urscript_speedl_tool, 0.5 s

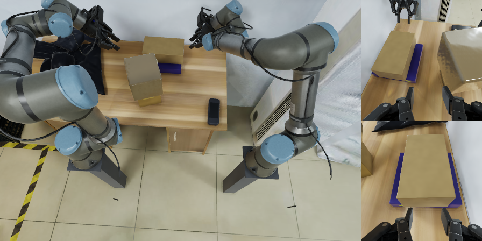R 79 921 933, -64 77 5, 7 0 100, 51. L -287 786 785, 64 77 7, 12 0 -99, 50. Camera 1065, 2 90 44, 100 -2 0

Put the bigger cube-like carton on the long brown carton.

speedl(in_tool([0.000, 0.000, 0.000, 0.00, 0.00, 0.00]), a=5) # right
rq_move(108) # right
speedl(in_tool([-0.002, 0.224, -0.013, 0.15, 0.00, -0.19]), a=5) # left
rq_move(108) # left
